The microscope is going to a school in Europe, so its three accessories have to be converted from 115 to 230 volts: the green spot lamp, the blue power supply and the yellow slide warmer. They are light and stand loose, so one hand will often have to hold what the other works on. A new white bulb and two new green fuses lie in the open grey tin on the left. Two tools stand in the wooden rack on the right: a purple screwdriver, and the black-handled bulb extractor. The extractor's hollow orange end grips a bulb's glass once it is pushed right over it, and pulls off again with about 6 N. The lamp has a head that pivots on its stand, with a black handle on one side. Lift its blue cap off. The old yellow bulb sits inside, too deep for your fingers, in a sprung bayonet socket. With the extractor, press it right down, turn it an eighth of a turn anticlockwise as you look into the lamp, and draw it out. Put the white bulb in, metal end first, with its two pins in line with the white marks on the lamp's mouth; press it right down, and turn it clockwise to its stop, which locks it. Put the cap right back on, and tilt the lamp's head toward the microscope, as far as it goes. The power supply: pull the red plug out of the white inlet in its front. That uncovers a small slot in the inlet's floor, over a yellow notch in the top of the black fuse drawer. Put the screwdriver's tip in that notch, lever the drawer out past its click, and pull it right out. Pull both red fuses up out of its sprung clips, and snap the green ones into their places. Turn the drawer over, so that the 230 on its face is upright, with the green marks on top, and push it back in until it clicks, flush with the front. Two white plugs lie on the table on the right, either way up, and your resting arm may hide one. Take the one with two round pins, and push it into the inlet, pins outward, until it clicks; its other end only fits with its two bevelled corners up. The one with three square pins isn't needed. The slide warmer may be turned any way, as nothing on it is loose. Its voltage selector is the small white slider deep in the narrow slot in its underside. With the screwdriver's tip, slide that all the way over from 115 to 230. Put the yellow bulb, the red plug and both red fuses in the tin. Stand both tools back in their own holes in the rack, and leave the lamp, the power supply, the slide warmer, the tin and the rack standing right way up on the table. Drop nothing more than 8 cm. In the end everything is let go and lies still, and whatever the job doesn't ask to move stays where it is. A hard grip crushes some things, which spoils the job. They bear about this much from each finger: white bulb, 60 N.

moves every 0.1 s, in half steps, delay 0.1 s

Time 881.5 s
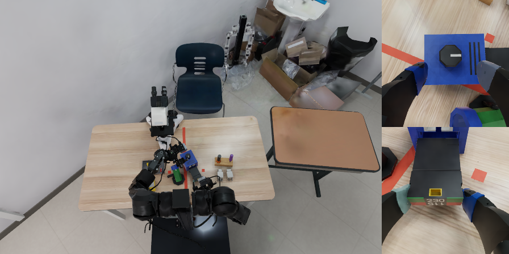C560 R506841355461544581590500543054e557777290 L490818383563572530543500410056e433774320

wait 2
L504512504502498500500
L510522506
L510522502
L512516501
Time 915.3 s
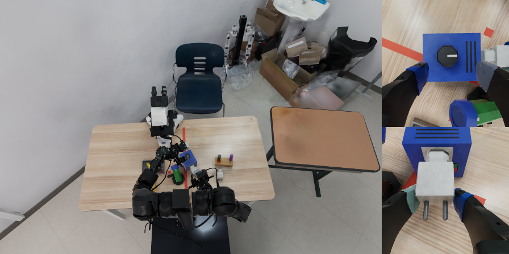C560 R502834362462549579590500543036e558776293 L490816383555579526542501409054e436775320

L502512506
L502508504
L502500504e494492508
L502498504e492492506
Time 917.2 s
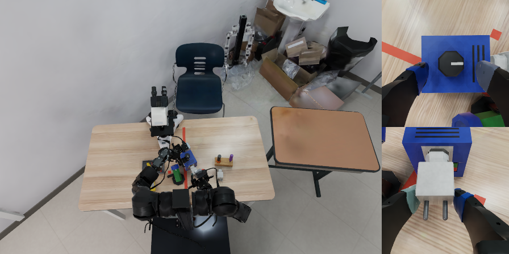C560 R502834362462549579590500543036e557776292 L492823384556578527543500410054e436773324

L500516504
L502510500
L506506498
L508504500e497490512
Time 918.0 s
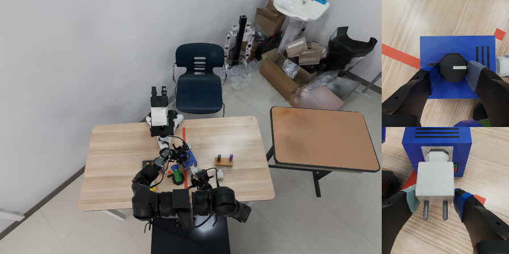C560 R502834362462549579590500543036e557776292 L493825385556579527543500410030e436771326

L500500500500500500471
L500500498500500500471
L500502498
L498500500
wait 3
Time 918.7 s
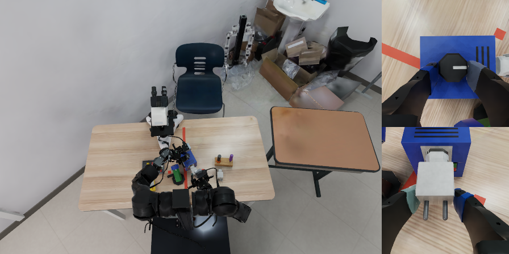C560 R502834362462549579590500543036e557776292 L493825385556579527543500410030e436771326

hold
R496504502
R494508504
R494508504
R494502510
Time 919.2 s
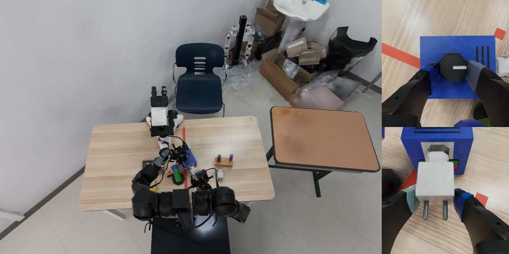C560 R501836362463550578590500543036e556777293 L493825385556579527543500410030e436771326

R491500512
R491500514 Le494490510
R491500516 Le494488510
R495498512
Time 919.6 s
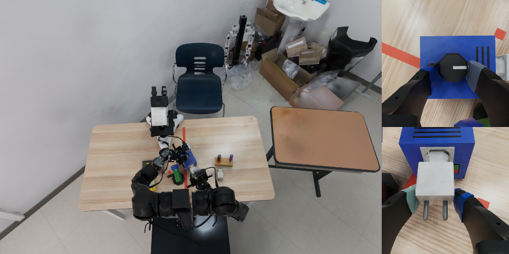C560 R500836365463549579590500543036e555778294 L492825385556578527544500410030e435770327

R495498512
R493498512
R493496512
R493494512 L506502492498502500490
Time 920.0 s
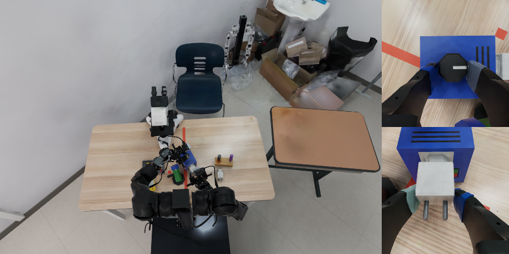C560 R499836366463549579590500543036e554778295 L492825386555579527544500410030e435770327

R495492512504500500490 L511504488496504498490
R495490514 L511504484496506498490e496492508
R495490512506500502490 L511504484496506498490e496490508
R493488514506500502490 L511504482494504498490
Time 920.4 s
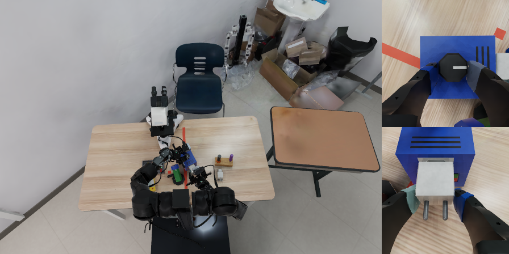C560 R499835367463549579590500543036e554778296 L493825385556579526543500410030e435769328

R493486518506500502490 L515504481494506496490
R493486518 L517504481494506496490
R493486516 L517504481494506496490
R495486514 L517504479494506496490
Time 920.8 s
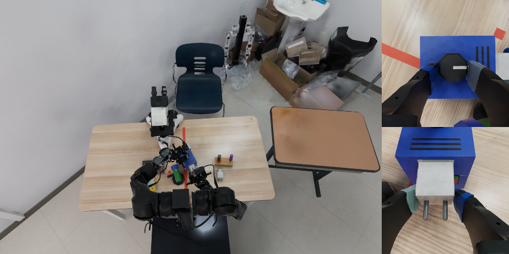C560 R499835368463549579590500543036e553778296 L493825385556578527543500410030e434768328

R495486514 L517504479494506496490
R495486514 L517504479494506496490
R495486514 L517504479494506496490
R495486514 L517504479494506496490
R495486514 L515504481494506496490
R495486514506500502490 L515504481494506496490
R500498504502500500490 L500502496498502500490
R502508494496500498490 L485500511502496504490
R502506494 L488500509502496504523
R502504494 L492500506502498502523
R502504496498500500525 L484472501502498502519
R502504498498500500525 L476444497
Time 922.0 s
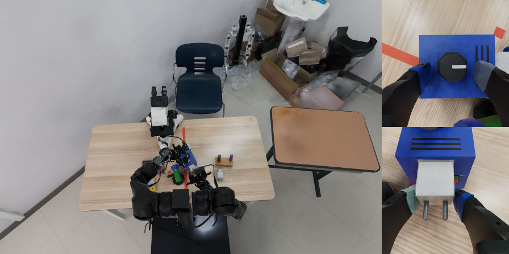C560 R499835368462549579590500543038e554778296 L492824384556579525542499409052e432767328

R511472484500500500521 L468416497
R517442471 L466402497
R520426463 L470406501
R518426463 L474420503
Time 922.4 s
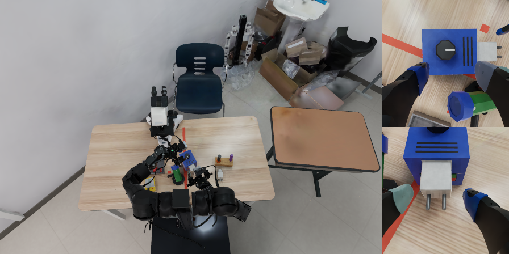C560 R501827363463549579590500543060e559775293 L486808381556579525542499409052e424764326

R509456476 L484454505
R502484492e505496484 L490480510
Re495502488 L492496510
L492498508
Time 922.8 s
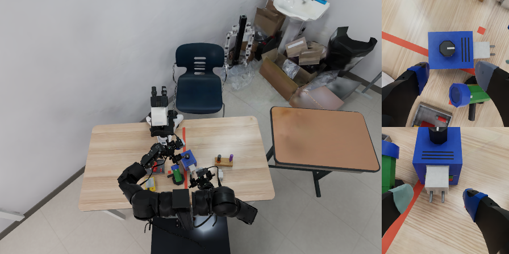C560 R503822360463549579590499543060e564772290 L485803381556579526542500409052e421762325

L492498508
L492498508
L494498506
L496498504
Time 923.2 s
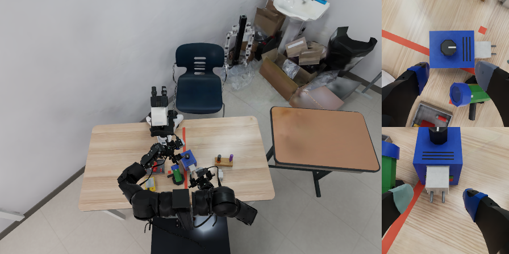C560 R503822360462549579590499543060e563772289 L485803381555579526543500410052e421762325

L498498504
hold
hold
hold
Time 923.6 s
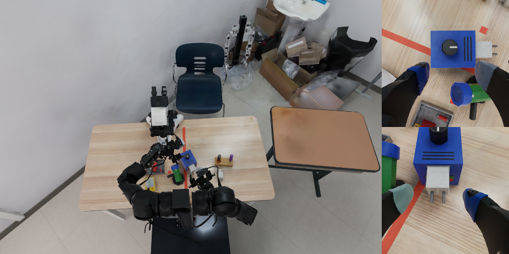C560 R503822360462549579590499543060e563772289 L484803381555579527543500410052e421762325

hold
hold
hold
hold
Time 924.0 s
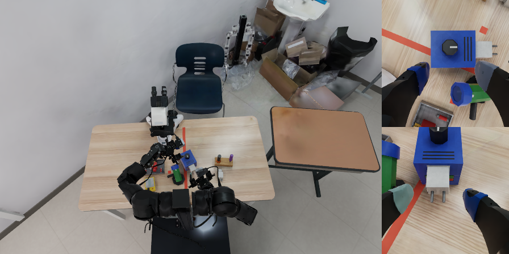C560 R503822360462549579590499543060e563772289 L484803381555579527543500410052e421762325

hold
hold
hold
hold
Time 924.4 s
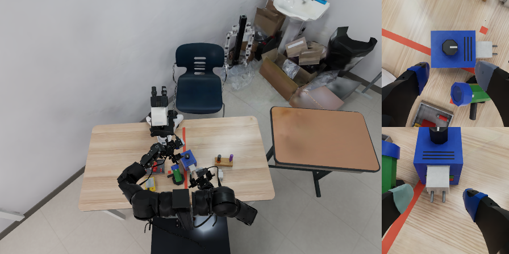C560 R503822360462549579590499543060e563772289 L484803381555579527543500410052e421762325

hold
hold
hold
hold
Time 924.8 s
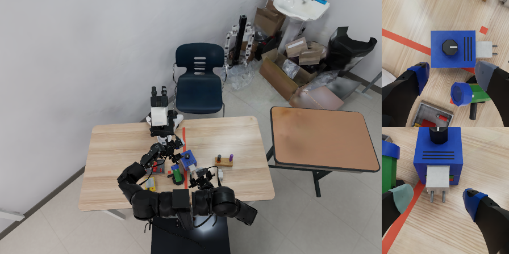C560 R503822360462549579590499543060e563772289 L484803381555579527543500410052e421762325

done
